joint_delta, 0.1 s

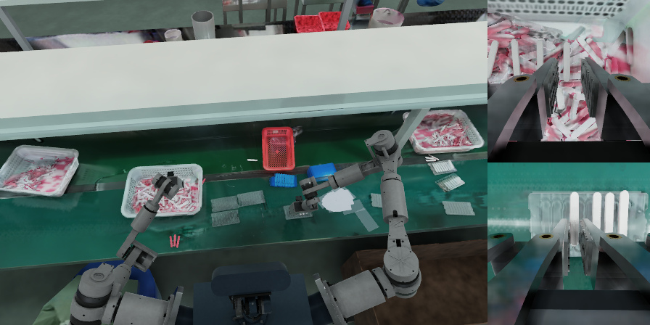R joints -10 62 -12 -104 55 60 101, 423 -255 30, 32 1 -95, 4 -100 0, 9. L joints 41 95 -75 -86 -11 102 -40, 578 291 82, 43 -1 -90, 0 -100 1, 21. Camera -144 17 1295, 56 -4 -83, -8 -100 -1

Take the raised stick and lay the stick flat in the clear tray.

R500500500500500500501511 L507501504515502480501501
